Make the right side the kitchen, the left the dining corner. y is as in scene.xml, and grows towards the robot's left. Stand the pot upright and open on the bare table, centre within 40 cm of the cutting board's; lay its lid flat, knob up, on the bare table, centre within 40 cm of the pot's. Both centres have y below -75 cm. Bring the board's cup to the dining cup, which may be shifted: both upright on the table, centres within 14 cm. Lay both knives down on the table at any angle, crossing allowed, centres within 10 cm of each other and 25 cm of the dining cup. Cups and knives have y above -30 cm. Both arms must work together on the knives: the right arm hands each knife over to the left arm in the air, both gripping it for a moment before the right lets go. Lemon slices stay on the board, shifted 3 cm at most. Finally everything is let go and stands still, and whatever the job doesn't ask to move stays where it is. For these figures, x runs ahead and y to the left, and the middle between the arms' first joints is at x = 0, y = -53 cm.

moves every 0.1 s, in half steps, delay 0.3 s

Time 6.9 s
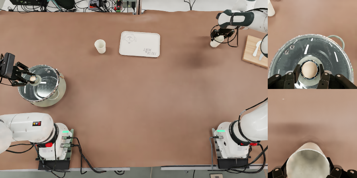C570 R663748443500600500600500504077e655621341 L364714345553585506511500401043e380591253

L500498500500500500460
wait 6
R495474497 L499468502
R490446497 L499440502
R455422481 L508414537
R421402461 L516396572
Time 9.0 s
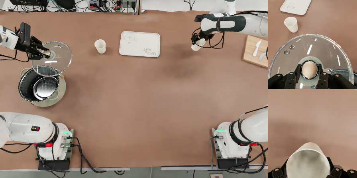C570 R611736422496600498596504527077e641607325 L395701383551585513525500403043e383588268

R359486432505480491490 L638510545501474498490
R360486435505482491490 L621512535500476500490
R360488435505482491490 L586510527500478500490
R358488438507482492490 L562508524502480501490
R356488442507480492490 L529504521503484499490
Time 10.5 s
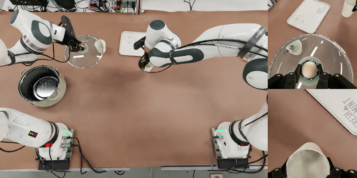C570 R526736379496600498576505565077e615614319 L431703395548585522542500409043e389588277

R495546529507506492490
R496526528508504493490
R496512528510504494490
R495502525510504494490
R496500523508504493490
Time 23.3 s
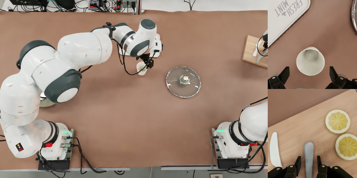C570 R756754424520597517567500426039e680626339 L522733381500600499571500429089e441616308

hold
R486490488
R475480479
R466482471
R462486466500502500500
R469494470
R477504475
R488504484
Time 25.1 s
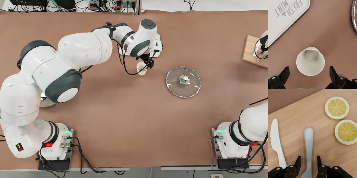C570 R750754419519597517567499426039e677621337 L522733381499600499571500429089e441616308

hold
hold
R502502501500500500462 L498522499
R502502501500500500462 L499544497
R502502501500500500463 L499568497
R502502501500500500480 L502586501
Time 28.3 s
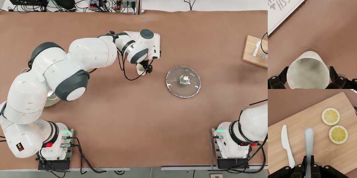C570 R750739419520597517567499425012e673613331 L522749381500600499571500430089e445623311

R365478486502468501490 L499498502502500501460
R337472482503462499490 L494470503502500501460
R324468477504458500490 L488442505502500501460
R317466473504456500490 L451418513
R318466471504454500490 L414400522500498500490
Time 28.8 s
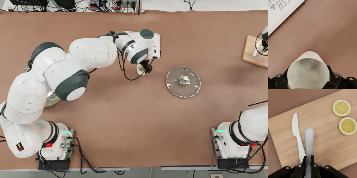C570 R733738418517597517575499433012e668608326 L522749381500600499571500430077e444622311

R323466471504454500490 L361416528499482502490
R326466473507456500490 L325436531496470502490
R328466474507456500490 L306462528496462502490
R329466475507458500490 L307478527496460500490
R328466474506460501490 L315486525497458498490
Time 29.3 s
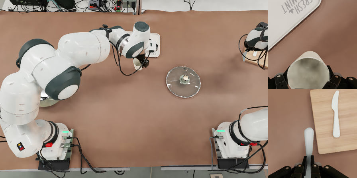C570 R694733412510597521591499459012e659598313 L506737389500600501577501436077e436614310

R329466475506460501490 L325488523498456496490
R329468475506462501490 L335492522498454496490
R329468475509464501490 L342494522499454495490
R329470475511466502490 L373516516499466495490
R329470475511468502490 L402536510499478495490
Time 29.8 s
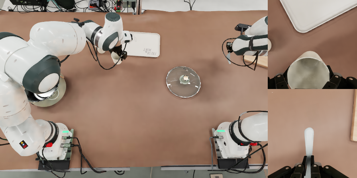C570 R663729407505597523598499482012e655593302 L473736397498600500589502454077e425606310

R329470475510468503490 L446546501499488495490
R331470476510468503490 L479552497499494495490
R330472478510468503490 L499548497
R328472477510468503490 L509546501
R327474476510468503490 L510532503
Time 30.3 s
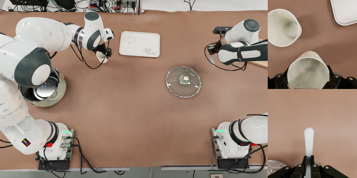C570 R629725400498597526600500505012e651591295 L453742400498600500595502467077e419604312

R326474478511468504490 L509518505
R324472481511468504490 L508508507
R322472485509468505490 L509500508
R318474487509466505490 L507500508
R314478490507466504490 L505500507
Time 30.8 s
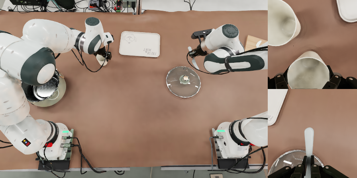C570 R596722391492596528596500526012e646591292 L453748399498600500595502468077e421606314

R313486491505468503490 L504500505
R309492491503468502490 L502502504
R308496493502468504490 L503502502
R306496492502470504490
R323498495501472503490
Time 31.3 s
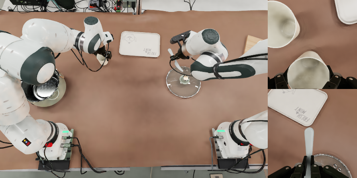C570 R564716383484594531588500548012e641592293 L454748400500600500595500468077e420606314

R340498497501476503490
R370500505501482503490
R396502509501486503490
R429504515499492502490
R453506517
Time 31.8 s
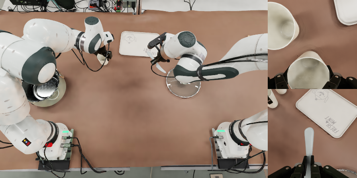C570 R535714378477593529578499563012e632595298 L454748400500600500595500468077e421607315

R468506516
R475504515
R476504514
R476504514
R479504513
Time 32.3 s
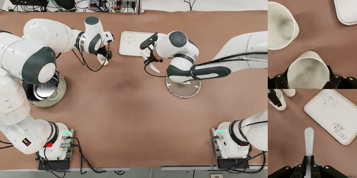C570 R529714378476593529576499565012e628597302 L454748400500600500595500468077e421607315

R485506510
R492504507
R500502504
hold
R505496499
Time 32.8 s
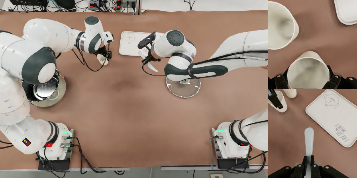C570 R526715379476593528576500566012e627598303 L454748400500600500595500468077e421607315

R504496498
R503496495
R505496496
R504496498
R505496499
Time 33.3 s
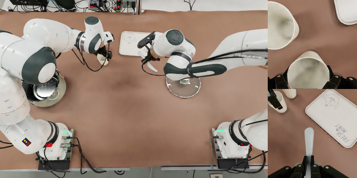C570 R526715380476593528576500566012e627599304 L454748400500600500595500468077e421607315

R505496499
R505496499
R504496498 L498500499500500500514
R504498498 L498500499500500500512
R505498496 L498500499500500500512
R505500496 L499500497500500500507
R505502496
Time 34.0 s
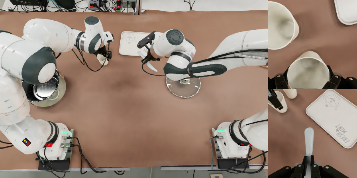C570 R526714380475593528575500566012e627599304 L454748400500600500595500468082e421607315

R504502498
hold
hold
hold
hold
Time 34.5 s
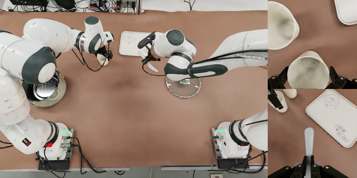C570 R526715379476593528575500566012e627599304 L454748400500600500595500468089e420606314

hold
L499472497
L499444497
L521404496
L538376494
L561368494497488501473
L575374495494474503473
L583388497486456504475
L586400503482442503491
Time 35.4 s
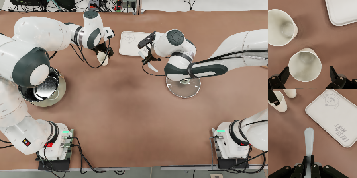C570 R527715380476593528575500566012e627599304 L459733399503600497595497469087e418603310

L594410508478434501500
L601414512477430500500
L607428515477430500500
L609442519477430500500
L632460519477430500500
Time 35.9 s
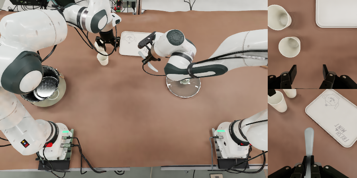C570 R527715380476593528575500566012e627599304 L475710394507599486600493503062e418600306

L651474518476430502500
L652500516476432502500
L646520515476436502500
L618556513482454503500
L591580506489470503500
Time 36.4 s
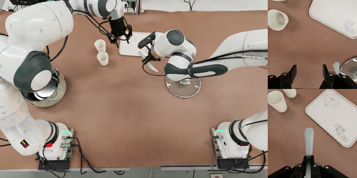C570 R527715380476593528575500566012e627599304 L498696392519595475588495547062e423605310

L562592504495484504500
L546594504501490503500
L535582504501492503500
L528574504502492501500
L518554506502492501500
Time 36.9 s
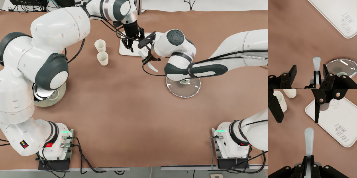C570 R527715380476593528575500566012e627599304 L514706390523593471578500562062e431613315

L511538509503492502500
L507526511503494502500
L507520511503494502500
L507520511503494502500
L507520511503494502500
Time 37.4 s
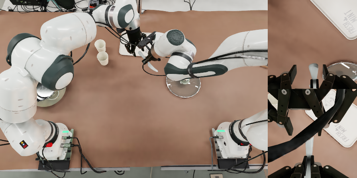C570 R527715380476593528575500566012e627599304 L516713389523593471578501562062e433615316

L506520510
L503518506
L501512505
L500504504
hold
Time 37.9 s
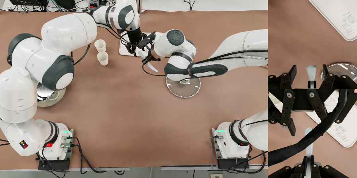C570 R526715379476593528575500566012e627599304 L517715390523593472576500564062e434616316

L498496503
L498494503
L498496503
L498496503
L499496502
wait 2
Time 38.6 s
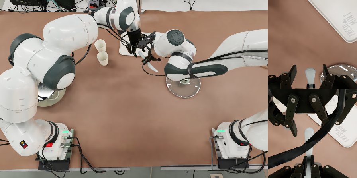C570 R526715379476593528575500566012e627599304 L517716390523593473576500565062e434616317

hold
hold
L499500497498500499460
L499500497498500499460
L499500497498500499460
L498500496498500499460
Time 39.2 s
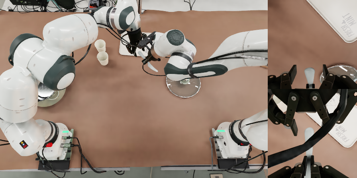C570 R526715379476593528575500566012e627599304 L517716390523594473576500565060e434616317

L498500496498500499470
L499500497498500499477
L499500497498500499477
L499500497498500499477
hold
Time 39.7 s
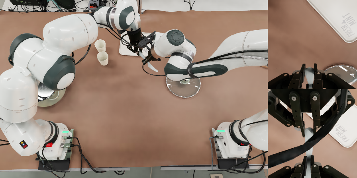C570 R526715379476593528575500566012e627599304 L517716390523594473576500565022e434616317

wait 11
R502500501500500500538
R502500501500500500538
R502500501500500500538
R500500500500500500525
R498500496500498500512
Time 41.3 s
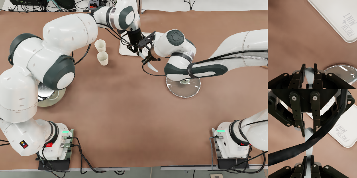C570 R526715380476593528575500566024e627599304 L517716390523593472576501565022e434616317

R496500495
R496500495
R496500495
R496500495
R498500496
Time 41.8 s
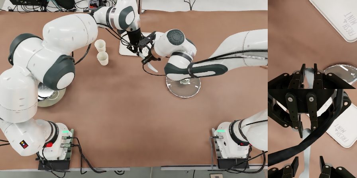C570 R527715380476593528575500566050e627599304 L517716390523593472576501565022e434616317

hold
hold
R516478488
R532456477
R579454483498510499489 L474502513
R630460492498518496489 L448502526
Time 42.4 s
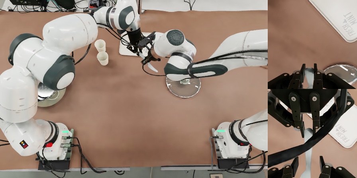C570 R526714379475593528575500566050e629598302 L517716390523593472576500565022e434616317

R674484511497526494490 L404506530
R699502523495530493500 L371508527498498499490
R706516531492532493500 L341510515497498498490
R702522534494532494500 L328508502495498497490
R697524535493532496500 L323506490495498497490
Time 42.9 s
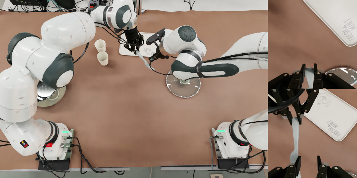C570 R543709381478593528581502558039e635594296 L508718395523593472577500564022e430615318

R690522536495532497500 L323506486496498495490
R685520535495532497500 L327506483496498495490
R683520534495532497500 L329508484496498495490
R682520533495530497500 L331508485496498495490
R681520535494530499500 L333510489496498495490
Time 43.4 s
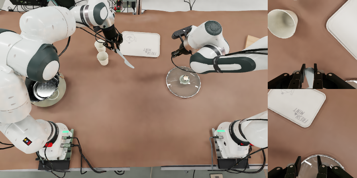C570 R579715390487595527592502540039e644591291 L475722398525592470576501565022e419609318

R679520534496532500500 L332510491496500495490
R679520534496532500500 L332510491
R678522531495532497500 L333508489495500497490
R676524530495532497500 L331506488495500497490
R676530528492532498500 L336520488492502498490
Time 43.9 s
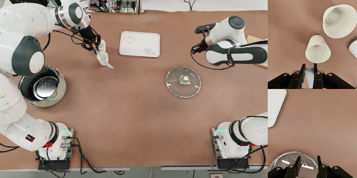C570 R617720400494597525598502519039e650591292 L438726400529591469575499566022e408605318

R676536528492530498500 L338536489492502498490
R676540530492532498500 L369576491493504500490
R676540535495532497500 L397614494494504503490
R677542538498534496500 L435630497494504506490
R677542538501534498500 L462634501496504507490
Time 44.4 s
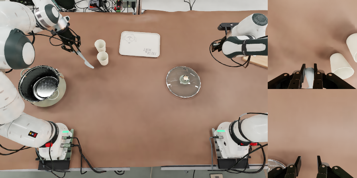C570 R651724405500597522600501498039e654591297 L409733399533589468574497567022e401607323

R678544536501534498500 L487610506
R679544534501534498500 L498586511
R683544532502534497500 L501558514
R683544532502534497500 L499540518
R682546529502534497500 L499524518
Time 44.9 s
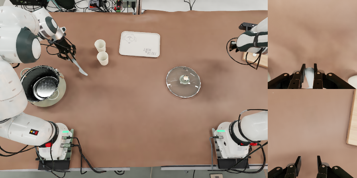C570 R681729409504597522598501478039e658594305 L402753396530589465575501566022e400613330

R680546528502534497500 L497514517
R663544525501530498500 L498508515
R647540525501526498500 L500506516
R616532523501520498500 L501506514
R587526521499516497500 L501506514
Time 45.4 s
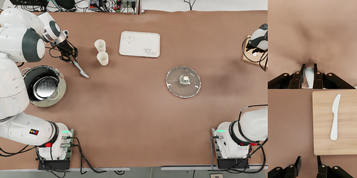C570 R714735412510597523590501457039e664600316 L402757397529589465575501566022e400617333

R551518516498510499500 L500506512
R525512512 L499506506
R512506507 L499504502
R508504502
R506504501 L501498498
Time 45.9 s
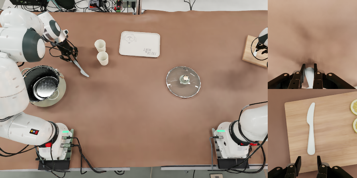C570 R730740415514596523586500449039e669606323 L402758399529589466575500566022e400618334

R505504499 L502494497
R505504499 L502494497
R505504499 L502494497
R504504500 L499496497
L499496497
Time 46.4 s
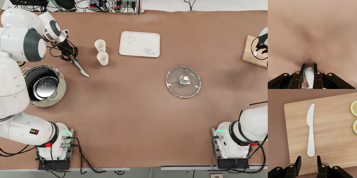C570 R730740415513597522586500449039e670606324 L402758399530589465575500566022e400619335

hold
hold
hold
hold
hold
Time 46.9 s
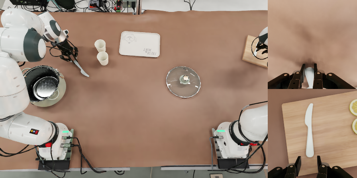C570 R731740415513597521585500447039e670607325 L402758399530589465575500566022e400619335

R501518505 L501496498500500500517
R504538509 L501496498500500500517
R506556513 L499468497500500500517
R508564518 L499440497500500500510
R510558522 L486396492
R511546520 L472364484
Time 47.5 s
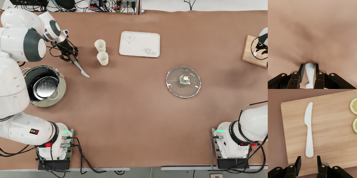C570 R731743415513597520585500447039e670609327 L402758399530589465576500566039e400617333

R511534520505498499500 L454350471502506504500
R511526518505498499500 L443352458502510504500
R507514516505498499500 L448386454508530502500
R505508512505498499500 L454422452513550501500
R504502509505496499500 L459450455518566501500
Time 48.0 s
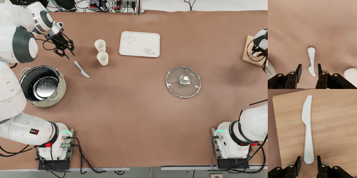C570 R732752417513597519584499446039e672614332 L398736399531588465577497563039e397609326

R502500508505496499500 L461466459519572499500
R502500508505496499500 L460472461519574499500
R502500508505496499500 L458472462522576499500
R502500504 L447474460524576498500
L440476456526576499500
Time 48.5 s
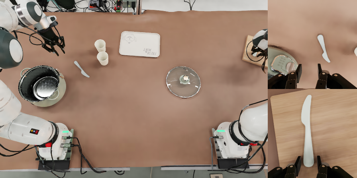C570 R732753418514597520584499446039e673615333 L390723392521591464595490530039e394600314

L438480455527576497512
L440484456525576496512
R497500498 L445488459525576496511
R497500498 L450492462527576497500
R497500498 L451494465527576497500
